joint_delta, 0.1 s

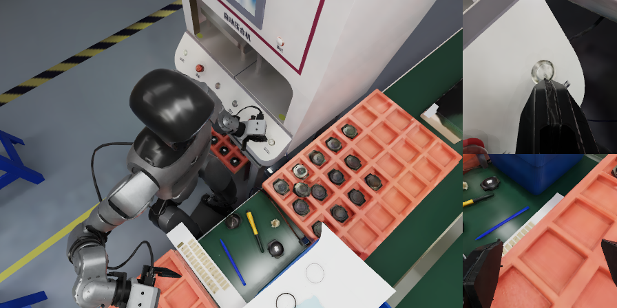R joints 20 -39 -71 -49 28 74 74, 170 -271 172, 74 35 -57, 42 -91 -2, 80. L joints 51 23 4 -51 -30 26 33, 129 257 14, 70 39 -60, 38 -91 -15, 0. Camera 261 -167 890, -21 34 -92, 85 53 0

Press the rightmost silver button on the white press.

L491499487490499501500500
